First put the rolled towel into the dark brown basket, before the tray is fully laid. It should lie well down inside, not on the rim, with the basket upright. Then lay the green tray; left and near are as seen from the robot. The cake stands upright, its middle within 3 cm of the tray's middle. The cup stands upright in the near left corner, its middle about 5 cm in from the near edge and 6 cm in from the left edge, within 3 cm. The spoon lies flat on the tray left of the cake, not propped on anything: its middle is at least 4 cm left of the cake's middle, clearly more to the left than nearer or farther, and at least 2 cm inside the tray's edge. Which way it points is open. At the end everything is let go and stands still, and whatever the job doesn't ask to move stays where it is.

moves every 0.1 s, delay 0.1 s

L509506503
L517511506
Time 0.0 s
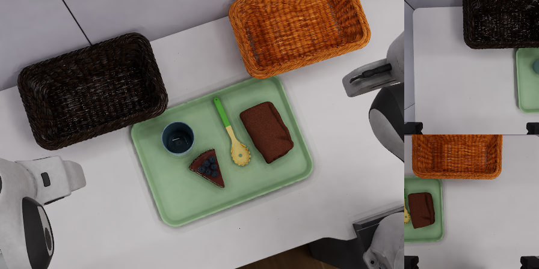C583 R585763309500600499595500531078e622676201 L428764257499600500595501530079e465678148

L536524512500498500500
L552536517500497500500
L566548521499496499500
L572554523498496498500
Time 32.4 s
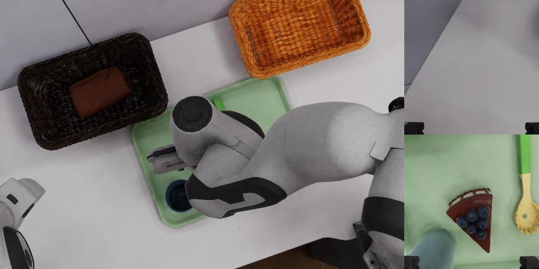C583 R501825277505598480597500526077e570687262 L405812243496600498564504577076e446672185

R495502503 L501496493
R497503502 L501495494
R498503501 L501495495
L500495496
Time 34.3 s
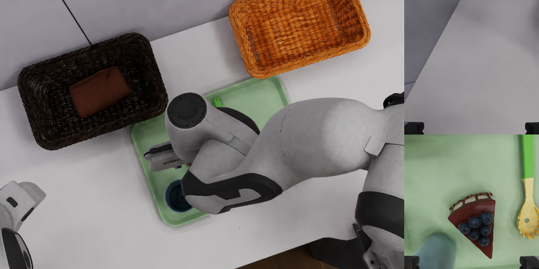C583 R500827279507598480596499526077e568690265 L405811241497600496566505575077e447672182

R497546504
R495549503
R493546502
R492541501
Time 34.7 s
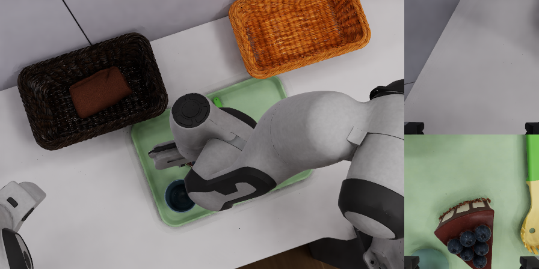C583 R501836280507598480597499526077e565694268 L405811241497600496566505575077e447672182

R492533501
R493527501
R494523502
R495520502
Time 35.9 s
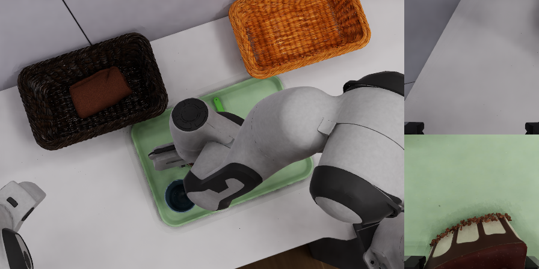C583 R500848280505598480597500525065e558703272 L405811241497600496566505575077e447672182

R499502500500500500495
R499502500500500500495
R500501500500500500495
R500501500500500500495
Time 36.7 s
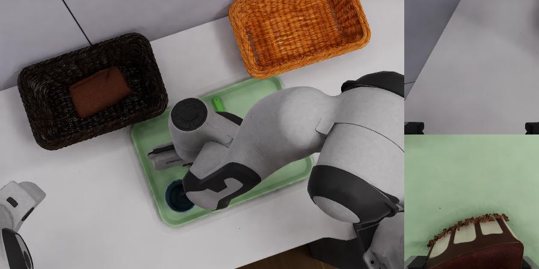C583 R499849280505598480597500525057e558704272 L405811241497600496566505575077e447672182

R500500499500500500508
R500495499
R500489500
R500480500
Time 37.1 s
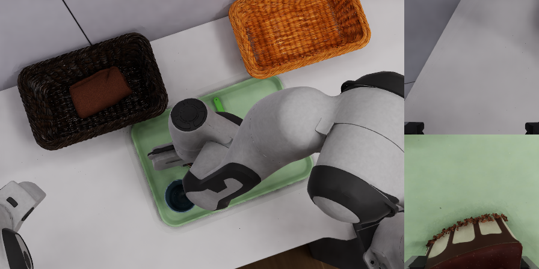C583 R499849280505598480597500525056e558704272 L405811241497600496566505575077e447672182

R501471500
R501461499
R503453499
R506457498
R509465497
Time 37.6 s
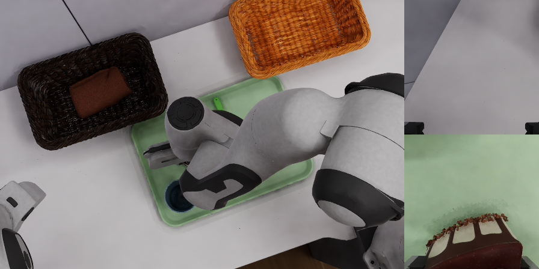C583 R496844281504598481597501526056e559701271 L405811241497600496566505575077e447672182

R513475496
R514482495
R514485494498501499500
R511486496
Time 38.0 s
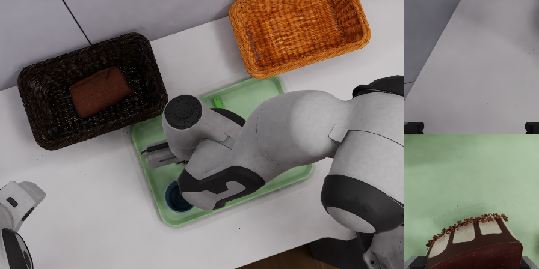C583 R497840281505598481597500526056e561698269 L405811241497600496566505575077e447672182

R507486498
R504489500
R501494501
hold
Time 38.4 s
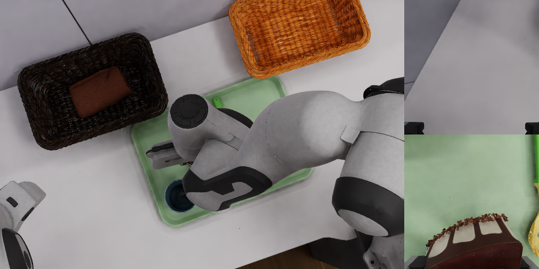C583 R500836280505598480597500524056e564695268 L405811241497600496566505575077e447672182

R498503500
R498505500
R498505500
R498505501
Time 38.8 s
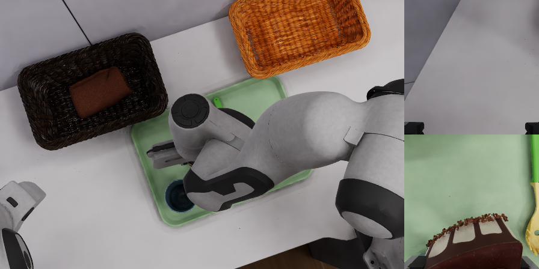C583 R500835280505598480597500524056e564694267 L405811241497600496566505575077e447672182

R498505501
R498505501
R497504501
R497503501
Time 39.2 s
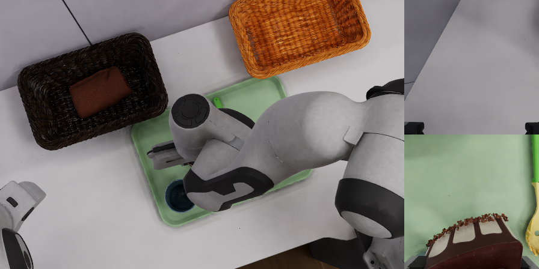C583 R500836280505598480597500525056e564694268 L405811241497600496566505575077e447672182

R496502502
R496501502
R496501502
R497501502
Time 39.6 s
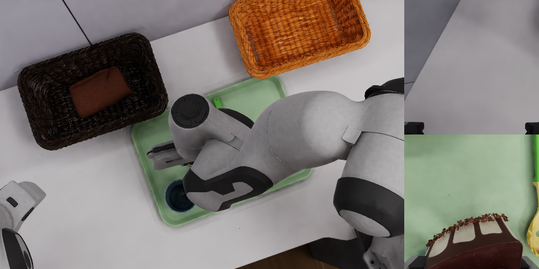C583 R500836280505598480597500525056e564695268 L405811241497600496566505575077e447672182

R498501501
hold
hold
hold
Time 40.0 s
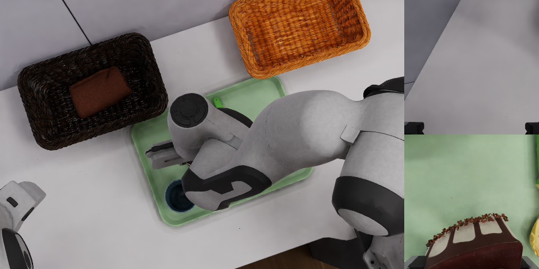C583 R499837280505598480597500525056e564695268 L405811241497600496566505575077e447672182

hold
R511499504 L508503505500501500495
R521499507 L517505509500502500495
R544499514 L536509519501504500494
R564498519 L552513526501505500494
R582496523 L566518533500506499494
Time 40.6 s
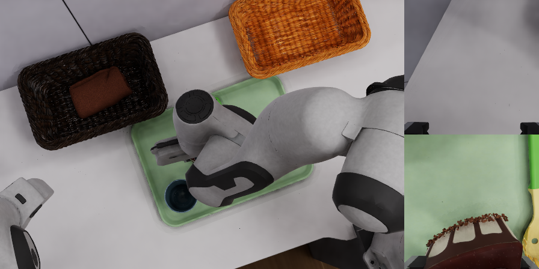C583 R503838283505598480597501526056e565695270 L410811244497600497568504573066e448672183

R592491525 L572521536500506499494
R595487524 L574523538499507499494
R595485523 L573524539499507500494
R594485521 L572523541499507500496
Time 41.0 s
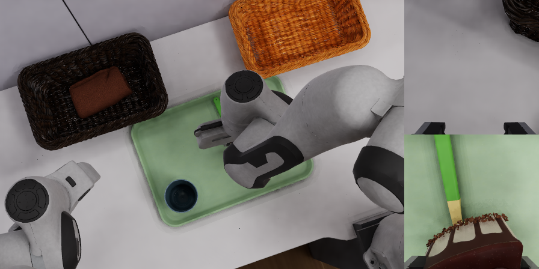C583 R527840292505598479597501525056e574692274 L432815254497600499574503567047e450672191

R593485520 L571523544499507499494
R592487520 L571524546499507499495
R591487519 L571525547499507499510
R584488518 L572526547499506499500
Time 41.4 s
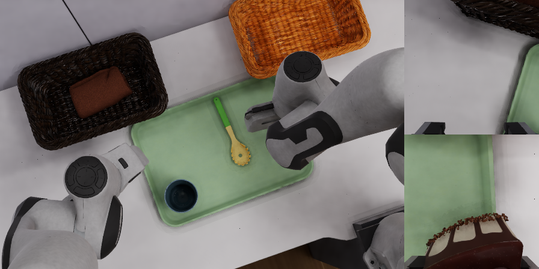C583 R553839301504598479597501525056e585687277 L455820264498600500580502560044e454675203

R577489515 L572526547500507499500
R561489510 L572526547500507500500
R548490506 L572526547500508500500
R529490500 L572526548500508501500
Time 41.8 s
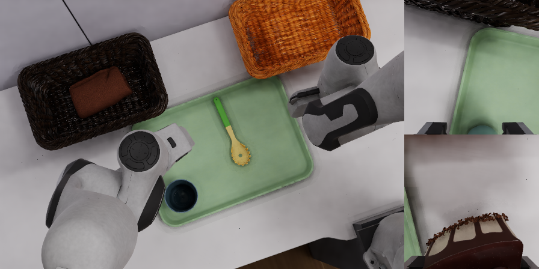C583 R577839309504598479597501523056e595686279 L480825277500600500585500553042e461681217

R515490496 L571526548499509501500
R506490493 L570528548499509502500
R504491492 L569530548499509502500
R504491493 L560535545500507503500
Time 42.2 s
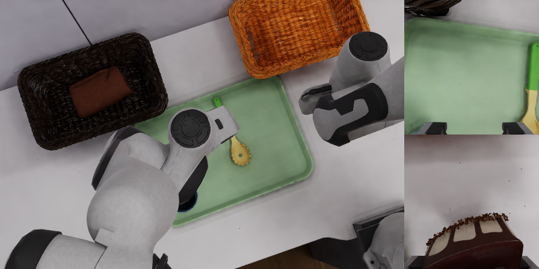C583 R580838309504598479597501525056e597685279 L500830287502600501588498547042e468689227

R503493495 L552540541500506503500
R502496497 L534541532500504503500
L518541525500503504500
L503529520500502504500
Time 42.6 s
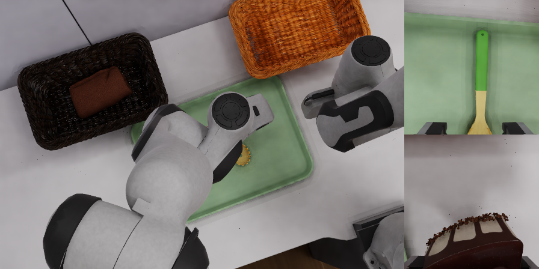C583 R581836307505598480596501526056e598683276 L517840294503600500591497541042e476699236

R499503501 L496517517501501504500
R499503501 L494507515502501504500
R498503501 L494501513502501504500
R498503501 L494499511502501504500
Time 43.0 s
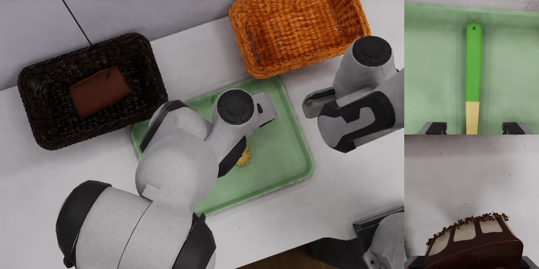C583 R581836307505598480597500525056e598683275 L519846296503600498591498541042e478704240

R498503501 L494499510502501504500
R498503501 L495500509501501504500
R499503502 L497501505501501503500
R499503502 L499501502
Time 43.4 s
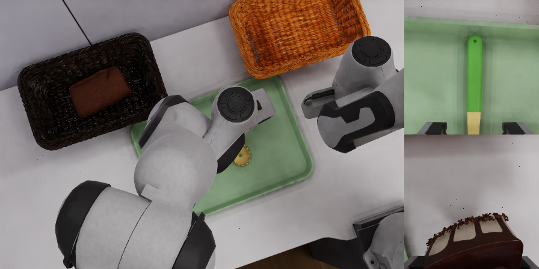C583 R581836307505598480597500525056e598683275 L517845298501600500591499541042e478705240

R499503502 L501502500
R499503502 L501502499
R499503502
R499502502
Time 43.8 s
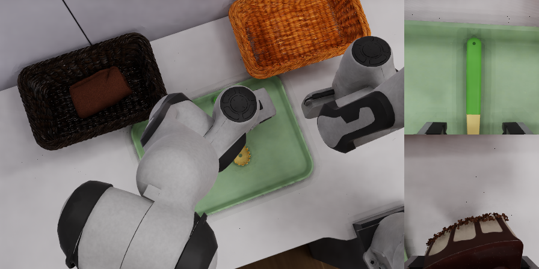C583 R581836307505598480597500525056e598683276 L517845299499600501591500540042e479705240

hold
hold
hold
hold
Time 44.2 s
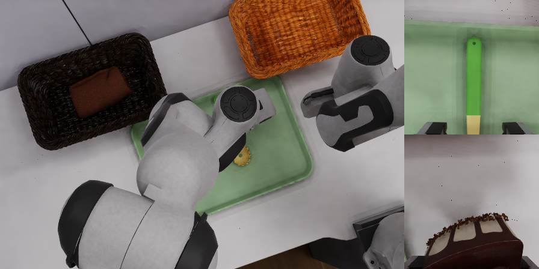C583 R581837308505598480597500525056e598683277 L517846299499600500591500540042e479705240

hold
L498509504
L496518509
L496523509
L497525508
L500519506
L502511505
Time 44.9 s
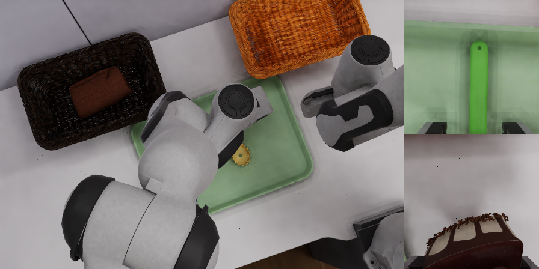C583 R581837308505598480597500525056e598683277 L516851300498600499591502541042e480709242

L502505504501502498495
L502501503501502498495
L501499502501502498495
L501500502501502498495
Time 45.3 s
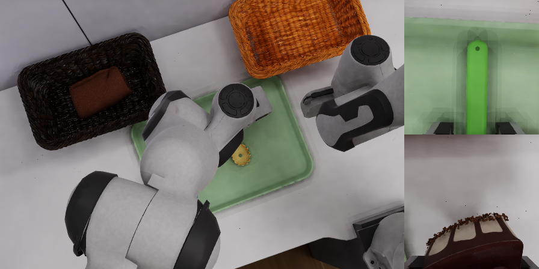C583 R581837308505598480597500525056e598683277 L516853301498600500591502541033e480711244

L500500501500501498495
L499501500500501499495
L499501499500500499495
L500501498499500499495
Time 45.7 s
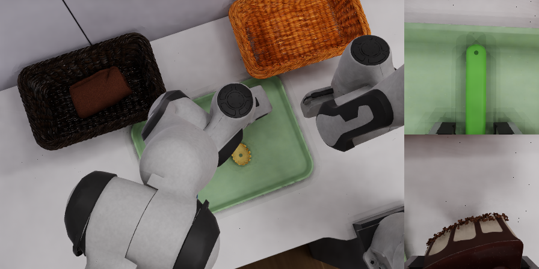C583 R581837308505598480597500525056e598683277 L516853302499600501592500540016e480711244

L501501498499500499495
L501500498499500500495
L501500498500500500495
L500500498500500500495
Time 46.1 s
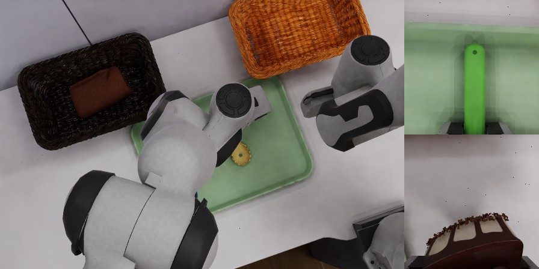C583 R581837308505598480597500525056e598683277 L516853302500600500592500539016e479711244

L500500498500500500495
L500500498500500500495
L500495498500500500508
L500490498
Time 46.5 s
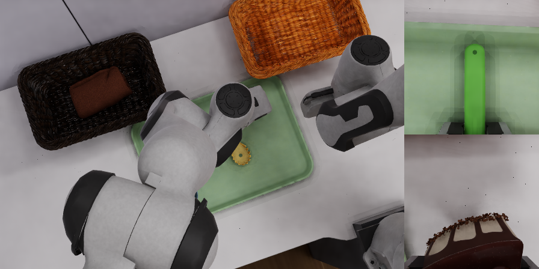C583 R581837308505598480597500525056e598683277 L516853302500600500592500539016e479711244

L500481499
L499473499
L498459499
L496448498
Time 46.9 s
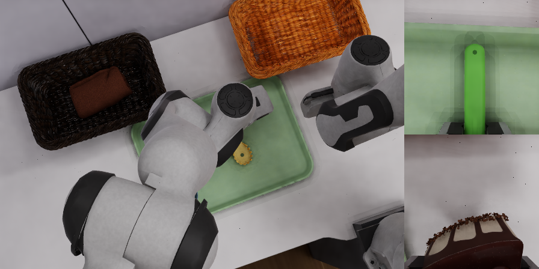C583 R581837308505598480597500525056e598683277 L517851302501600501592499539016e479710244

L495444495
L494443493
L493457491
L493471490498498501500
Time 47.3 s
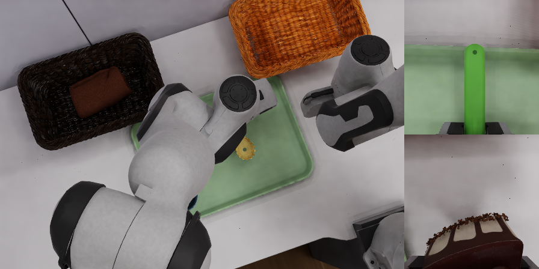C583 R580837308505598480597500525056e598683277 L518839304501600502592499538016e477703240

L494483489497498501500
L495490490497498500500
L496492491497498500500
L496491493
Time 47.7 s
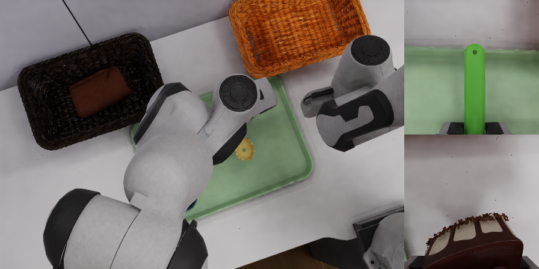C583 R581836308505598480597500525056e598683276 L517836303500600502592499539016e476700237

L497490494
L497491496
L498493497
L499496498
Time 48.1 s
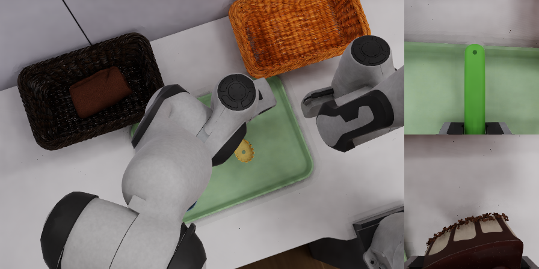C583 R581836308505598480597500525056e598683276 L516834302500600500592500540016e475699236

hold
L501502501
L501503501
L501503502
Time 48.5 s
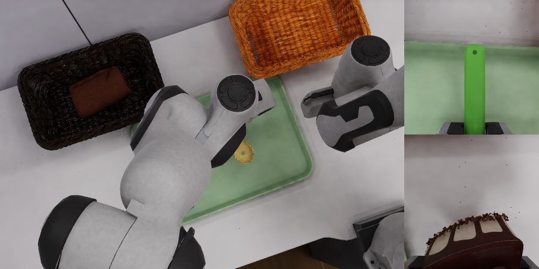C583 R581836308505598480597500525056e598683276 L516833301500600500592500540016e474697235

L501503502
L501503502
L501503502
L501503502
L501503502
L494497497500498500500
L486492492500497500500
L470480481500493500500
L456467471501490500500
L444463462502488500500
L437463456502486500500
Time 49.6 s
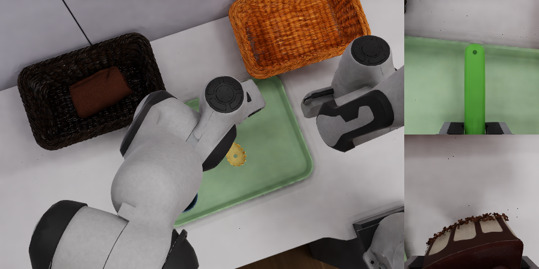C583 R581836308505598480597500525056e598683276 L509831298500600498589501546016e472694233

L452497463503490500500
L470531473503494500500
L488554485502497500500
L499568494
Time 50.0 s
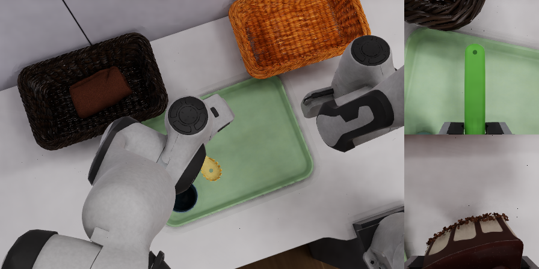C583 R581836308505598480597500525056e598683276 L494830288500600499584500554016e467688227

L503564500
L505557505
L505541509503499502500
L504529511503499502500
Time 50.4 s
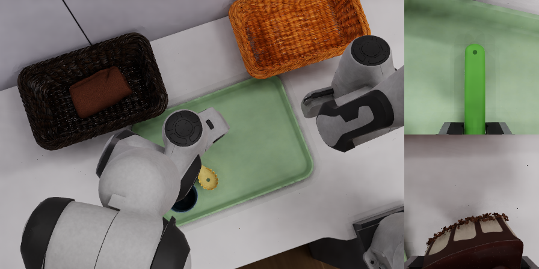C583 R581836308505598480597500525056e598683276 L494848285501600497583500555016e470698237

L503516510503500502500
L503508509503500502500
L502503508503500501500
L502502508503500501500
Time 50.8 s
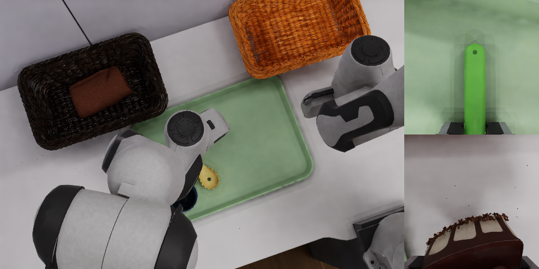C583 R581836308505598480597500525056e598683276 L494851286501600497583501555016e472702240

L502502507503500501500
L502503507503500501500
L501503505503500502524
L501504503502500501524
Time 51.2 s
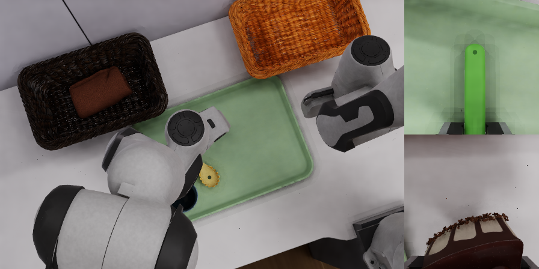C583 R581836308505598480597500525056e598683276 L494851287501600499583500555023e473703240

L501503501501500501516
L501502501
hold
hold
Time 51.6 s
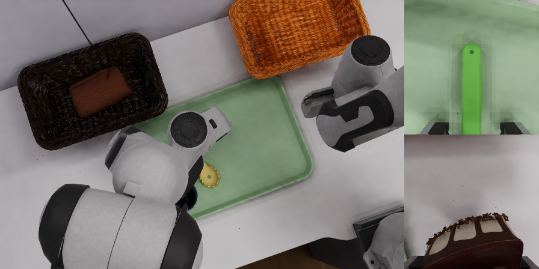C583 R581836308505598480597500525056e598683276 L495852287500600500583500555038e474703241

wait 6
L500493499
L500487499
L500477499
L500466499
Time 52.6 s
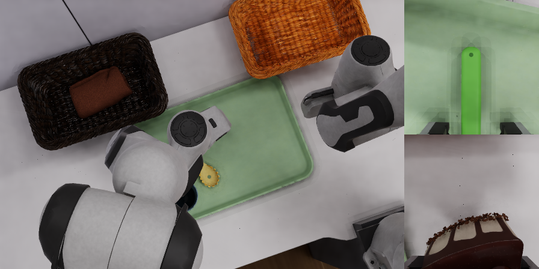C583 R581836308505598480597500525056e598683276 L495852288500600500583500555038e474703240

R490500497500502500500 L499448497
R479501494500503500500 L498433494
R456502488500507500500 L487421482498500500540
R435503483500511499500 L475415471498500500540
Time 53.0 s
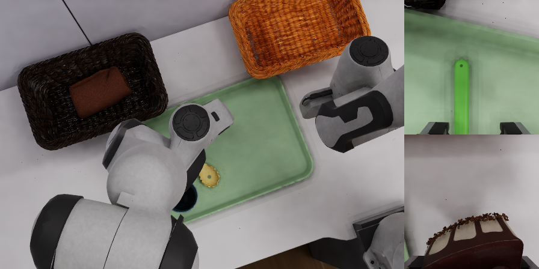C583 R578836307504598480597501525056e596683276 L496840291499600502583500555052e470695233

R418504478500513499500 L456425454498500499526
R409507475499515499500 L443438442498500499505
R406510475499515499500 L434452433
R408513475499516499500 L432461429
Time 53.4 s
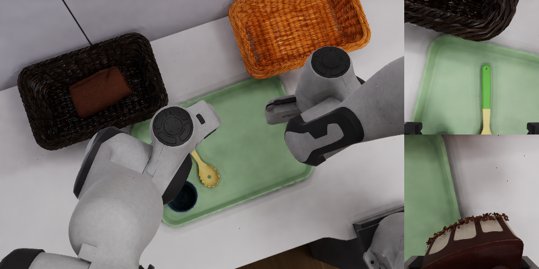C583 R557835301502598480599501516056e589684273 L485823284499600502583500556078e463683219

R409517477498516499500 L438466433
R410520477498517499500 L445469438
R418525479498516499500 L457473448
R425530481498515499500 L466477457
